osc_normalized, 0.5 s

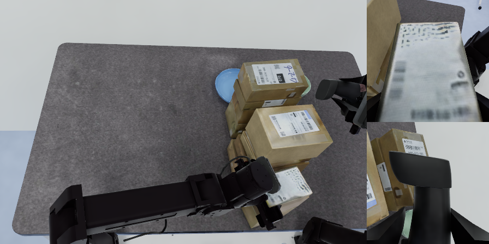R 302 -302 395, 80 36 -48, 56 -19 80, 47. L 98 -122 247, 20 -80 -56, -97 -23 -1, 73. Camera -116 189 911, 53 -14 -84, -8 -99 11

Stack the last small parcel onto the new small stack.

[0.018, -0.307, -0.162, -0.038, 0.263, -0.231, 0.95, 0.058, -0.236, -0.057, 0.004, -0.006, 0.005, 0.29]
